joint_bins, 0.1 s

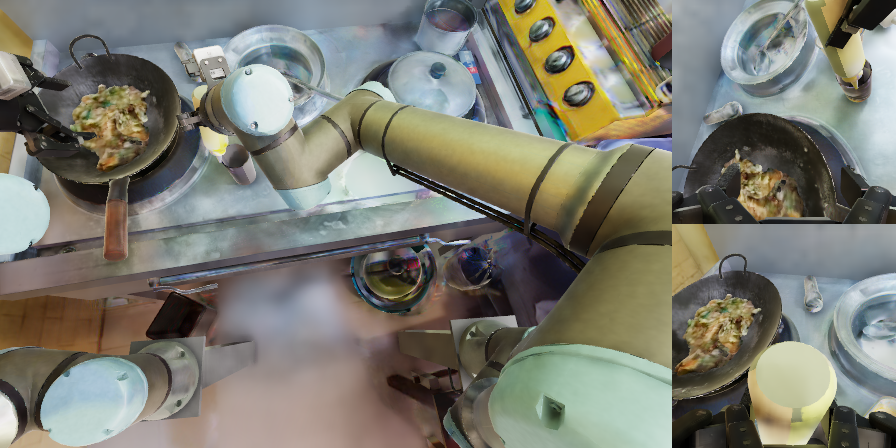R joints 129 -68 98 -165 -88 -164, 495 219 252, 53 47 -71, 48 -85 -21, 51. L joints 81 -115 126 -136 -96 -117, 451 411 320, 54 -18 -82, -82 -35 -46, 82. Camera 82 16 753, 32 -6 -94, -6 -100 4

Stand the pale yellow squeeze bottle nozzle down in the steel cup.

130 128 128 129 122 119 35 128 128 128 128 128 128 238
